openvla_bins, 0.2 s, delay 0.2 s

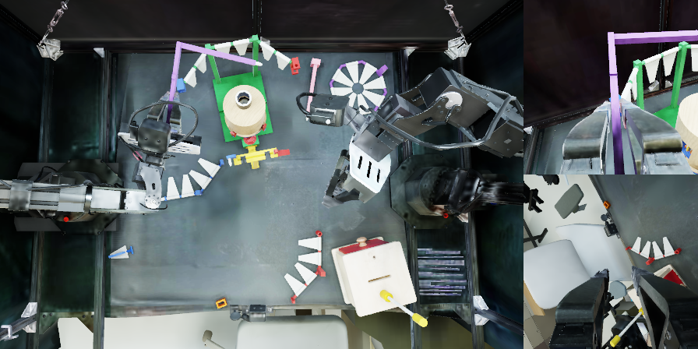R 111 35 495, -47 58 67, 38 -55 74, 22. L -186 -158 622, 13 -96 26, 97 17 16, 8. Camera 857, 2 -9 -100

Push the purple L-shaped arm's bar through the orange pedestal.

128 128 128 128 128 128 93 134 132 127 132 128 133 0
